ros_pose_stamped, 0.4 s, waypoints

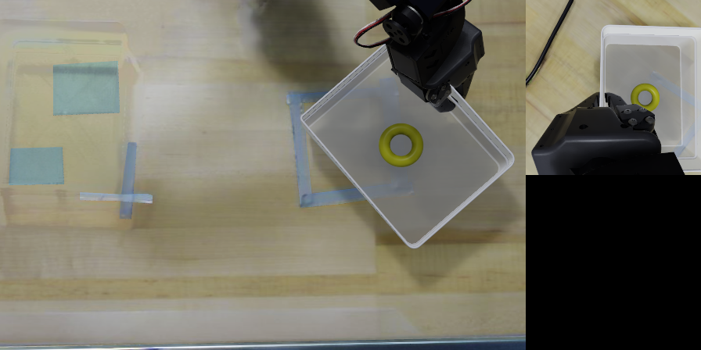R 163 190 54, 24 29 -93, 67 -74 -5, 3. Camera 369 42 810, -19 -1 -98, -3 100 -1
pose: {position: {x: 0.1632, y: 0.1902, z: 0.0543}, orientation: {x: -0.917, y: -0.349, z: -0.169, w: 0.094}}
gripper: {position: 0.0029}

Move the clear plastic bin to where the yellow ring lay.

pose: {position: {x: 0.1660, y: 0.1932, z: 0.0637}, orientation: {x: -0.917, y: -0.349, z: -0.169, w: 0.094}}
gripper: {position: 0.0000}
